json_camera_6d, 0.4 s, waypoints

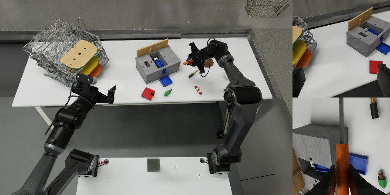R 226 -186 944, -32 8 94, 36 93 5, 15. L -177 -47 714, 24 -52 82, 96 27 -11, 100. Camera 895, 1 -49 -87
{"right": {"position": [0.226, -0.186, 0.944], "rotation": [0.876, -0.354, 0.328, 0.360, 0.932, 0.045], "gripper": 0.015}, "left": {"position": [-0.177, -0.047, 0.714], "rotation": [0.169, -0.810, -0.562, 0.955, 0.275, -0.108], "gripper": 0.100}}

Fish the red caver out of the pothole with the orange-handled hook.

{"right": {"position": [0.222, -0.133, 0.975], "rotation": [0.616, -0.763, 0.196, 0.777, 0.629, 0.005], "gripper": 0.000}, "left": {"position": [-0.177, -0.047, 0.714], "rotation": [0.170, -0.809, -0.562, 0.955, 0.276, -0.108], "gripper": 0.100}}
